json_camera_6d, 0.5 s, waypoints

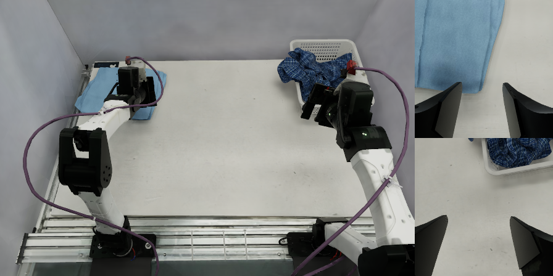R 326 -83 837, 5 -49 87, 98 21 7, 84. L -230 -146 1058, 2 -35 94, 100 -5 -4, 56. Camera 943, -3 -51 -86
{"right": {"position": [0.326, -0.083, 0.837], "rotation": [0.217, -0.849, -0.483, 0.975, 0.211, 0.067], "gripper": 0.084}, "left": {"position": [-0.230, -0.146, 1.058], "rotation": [-0.055, -0.934, -0.352, 0.998, -0.045, -0.036], "gripper": 0.056}}

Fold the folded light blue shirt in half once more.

{"right": {"position": [0.326, -0.083, 0.837], "rotation": [0.217, -0.848, -0.483, 0.975, 0.211, 0.067], "gripper": 0.084}, "left": {"position": [-0.215, -0.182, 1.149], "rotation": [0.155, -0.909, -0.388, 0.983, 0.179, -0.027], "gripper": 0.055}}
